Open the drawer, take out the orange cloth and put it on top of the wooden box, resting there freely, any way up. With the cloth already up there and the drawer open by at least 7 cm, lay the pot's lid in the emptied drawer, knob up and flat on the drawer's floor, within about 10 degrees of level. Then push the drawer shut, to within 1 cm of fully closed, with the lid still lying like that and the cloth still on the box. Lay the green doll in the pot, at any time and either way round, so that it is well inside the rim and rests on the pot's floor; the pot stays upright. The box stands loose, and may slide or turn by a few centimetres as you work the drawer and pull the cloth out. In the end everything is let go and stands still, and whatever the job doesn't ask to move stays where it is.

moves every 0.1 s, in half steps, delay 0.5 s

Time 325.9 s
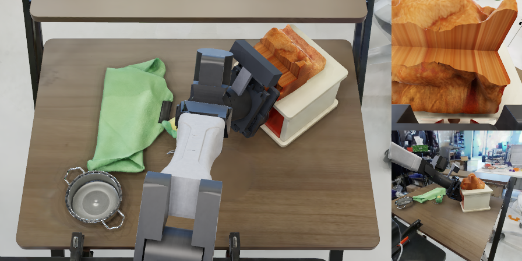C560 R526759408562560550563500422039

R500492500
R502492501
R500492500
R502492501
R499492502
R502492501
R500492500
R492466497506502499500
R482442491508500498500
R462424474508500498500
R444420462508500498500
R438456460500492500506
R442496465490482501506
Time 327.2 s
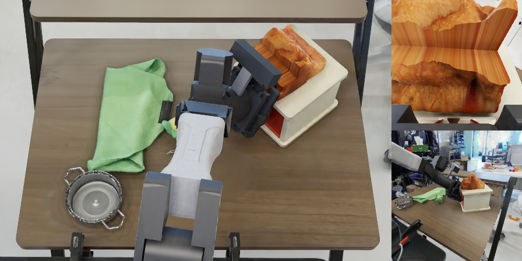C560 R526758408562560550563500422039

R458528473480470502506
R469542478475460503500
R470538483473450504500
R468526487473446504500
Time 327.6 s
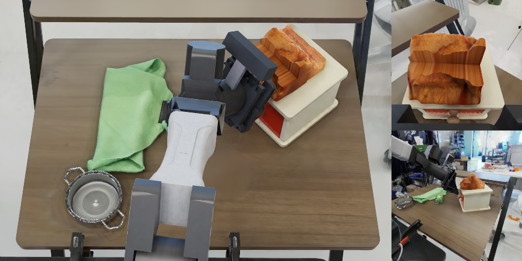C560 R521745405562557554564503423040

R473516487475444503505
R472516484475442503505
R469518482473442504505
R467520481471440505500
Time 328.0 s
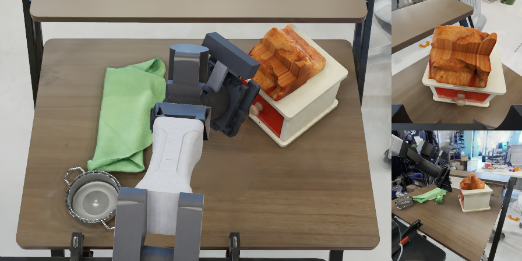C560 R514745401554561558574498432046

R467516481471440505500
R468506487473440504500
R467506488476440504505
R465516485476442504505
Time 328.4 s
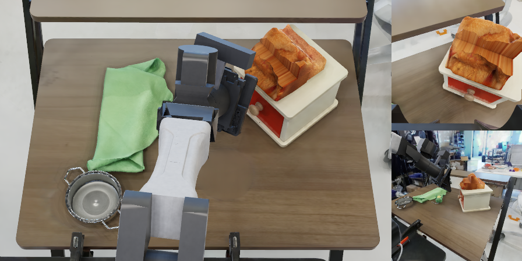C560 R510745399538567563588494453052

R462536478473442504507
R460550474471442505500
R460562474468440506506
R460574474468442506500
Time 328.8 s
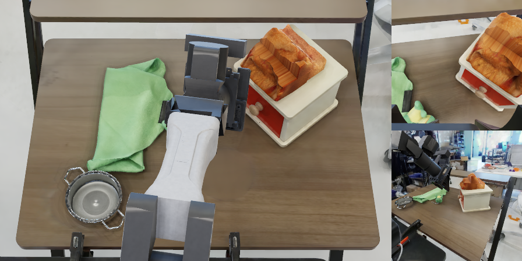C560 R506743396520575563597492479054

R469576473471456505500
R473576468471462505500
R473568471473466504500
R476562478475466505500
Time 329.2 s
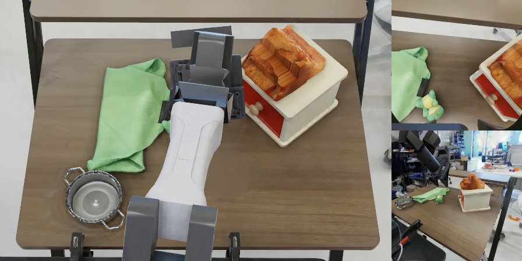C560 R502740395503579562600492505062

R480558480480472506500
R480558480480472506506
R477560476478472505506
R480560480479474503500
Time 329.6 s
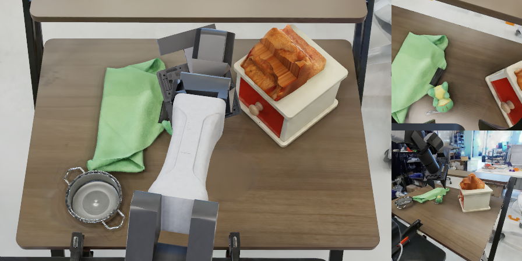C560 R499743392490584554596494527065

R481558481481480504500
R487556480483484504500
R489552484485488505500
R491550487488492504500
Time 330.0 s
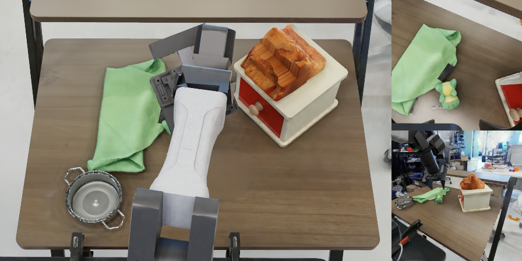C560 R497744391483586548592496539069

R492548490488494504500
R494548491489496502500
R494548491489496502500
R494544491491498504500
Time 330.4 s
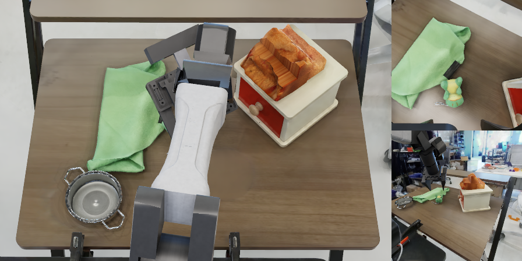C560 R496745389479588543588498547071

R495528492493498503500
R497510498
hold
R501496503
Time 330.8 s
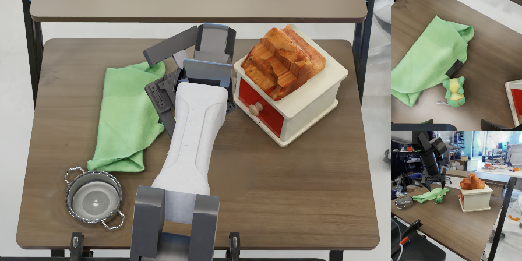C560 R496747389478588541587499549071

R501496503
R501496503
R501496503
R502496501
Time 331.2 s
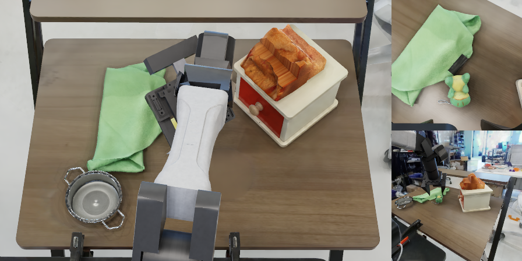C560 R495752387476590537587503550071

R501496503
hold
R501496503
R501496503
R501496503
hold
R501496503
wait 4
R493502515501504498500
R486506529503508499500
R474520548501512498500
R466542550497516501500
R469554530490514501500
R477564502485512502500
R490562489483510501500
R500560486486508500500
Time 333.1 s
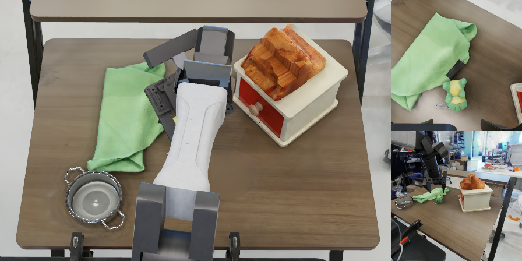C560 R494749392477588541587500549071

R500556488488506500500
R500554488491506499500
R500548488491504499500
R500552488491504499500
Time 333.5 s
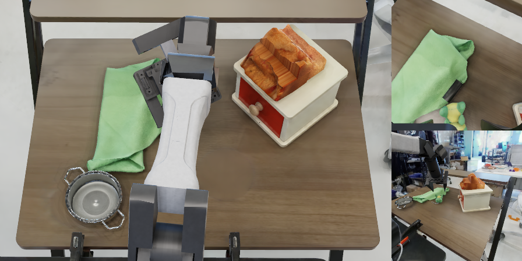C560 R489753400478587544589500545071

R499546490492504497500
R499550490494504498500
R499556487491502499500
R498552485491502499500
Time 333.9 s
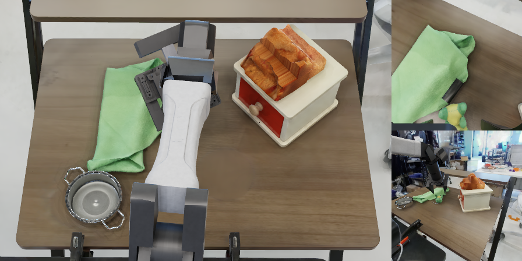C560 R489757400478588543590501544071

R498540492494502498500
R498536492494502498500
R498534489493502500500
R499534487491502499500
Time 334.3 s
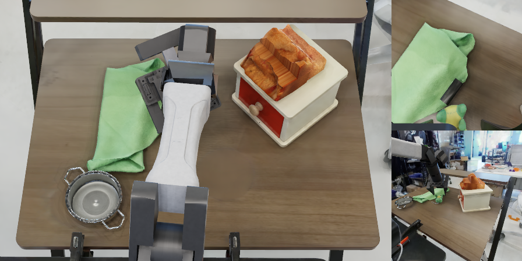C560 R489760400479588543590501543071

R499534487491502499500
R499534487491502499500
R498530489493502500500
R496520491
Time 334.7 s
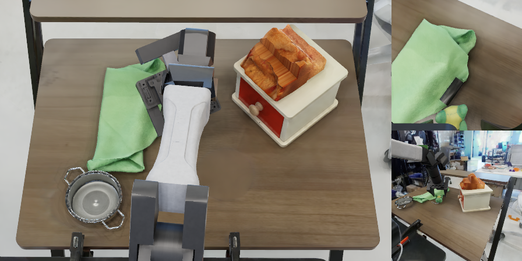C560 R489761400479588543590501543071

R497508493
R498504496
hold
R501496503
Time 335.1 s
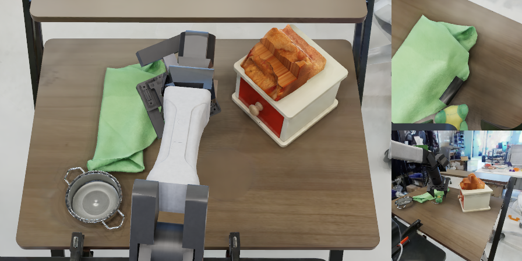C560 R490764399479589541590501543071

R501492503
R501492503
R501494503
R501492503
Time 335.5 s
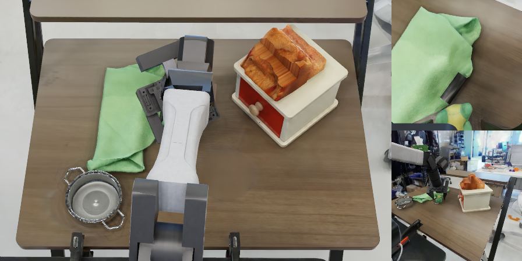C560 R489766398479590539591502542071

R501492503
R501492503
R501492503
R501492503
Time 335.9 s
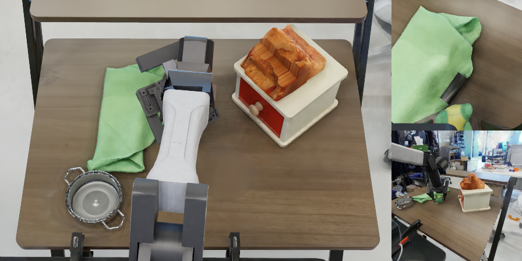C560 R489766398479590539591502542071

R501492503
R501492503
R501492503
R501492503
R501494503
R502494501
R500496500
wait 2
R500496500500500500460
R500496500500500500460
R500496500500500500460
R500498500500500500462
R501498498500500500465
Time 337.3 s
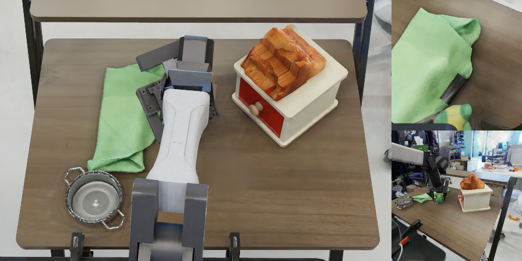C560 R489766398479589540591502542071

R501498498500500500467
R500498500500500500468
R500498500500500500468
hold
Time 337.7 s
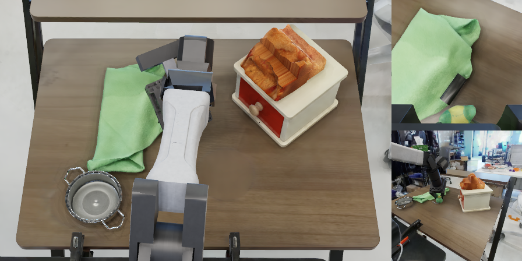C560 R489766398479589540591502542035

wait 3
R501470503504500498490
R502442504508500498490
R502402501511500498490
R501372498513500499490
R499376483508500498490
R495398471
R486440455498498499490
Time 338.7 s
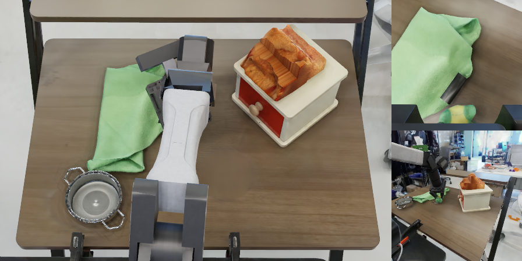C560 R489765398479589540591502542033

R478476446493496500490
R469502440490496501490
R465508454496496500490
R463508457500496500490
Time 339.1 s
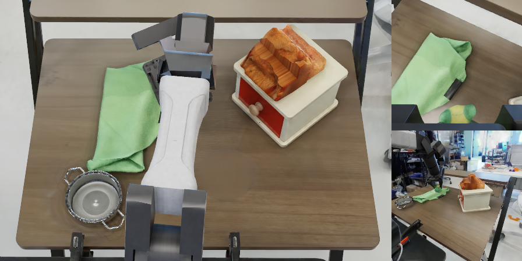C560 R489746399480586547591498542033

R464500460503496499490
R464494463506496499490
R465492466506496499490
R466500464506496499490
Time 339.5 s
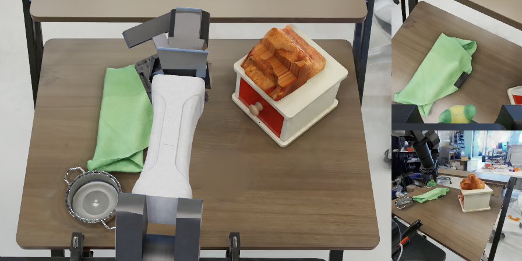C560 R486738390479587544590499544032

R465506461
R466514457503498499490
R465514459503498499490
R465518459
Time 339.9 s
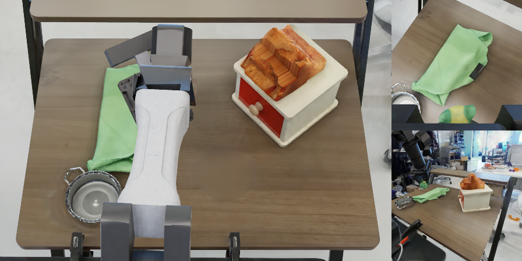C560 R480737381478588541589501546032

R464520460503498499490
R465514461504498500490
R464504463509498501490
R466516460506498502490
